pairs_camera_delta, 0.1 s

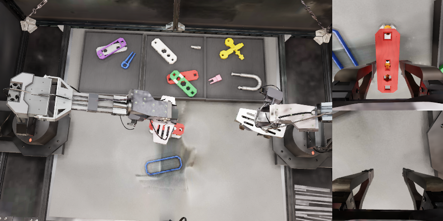R 284 66 971, -1 24 97, 93 35 -8, 49. L 2 54 978, 2 23 97, 18 -96 22, 37. Camera 1061, 0 -23 -97

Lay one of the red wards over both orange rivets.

R: position x=+0 y=+0 z=+0 rotation rx=+0.0 ry=-0.1 rz=+0.0 grip=+1 | L: position x=-4 y=+3 z=+16 rotation rx=+0.1 ry=-1.5 rz=+0.3 grip=-37
